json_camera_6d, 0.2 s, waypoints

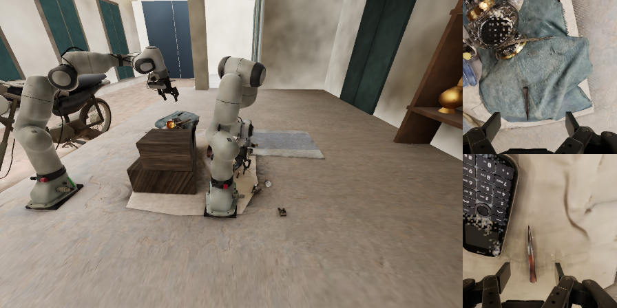R 51 124 1270, -13 99 2, 97 13 -21, 64. L -434 -384 1362, 9 69 71, -95 -16 27, 88. Camera 745, 0 -87 -49
{"right": {"position": [0.051, 0.124, 1.270], "rotation": [0.214, 0.004, 0.977, 0.968, 0.133, -0.212], "gripper": 0.064}, "left": {"position": [-0.434, -0.384, 1.362], "rotation": [-0.299, 0.704, -0.645, -0.950, -0.155, 0.271], "gripper": 0.088}}

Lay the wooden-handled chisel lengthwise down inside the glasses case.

{"right": {"position": [0.049, 0.126, 1.271], "rotation": [0.222, -0.002, 0.975, 0.967, 0.127, -0.220], "gripper": 0.064}, "left": {"position": [-0.434, -0.384, 1.362], "rotation": [-0.298, 0.704, -0.645, -0.950, -0.154, 0.271], "gripper": 0.088}}
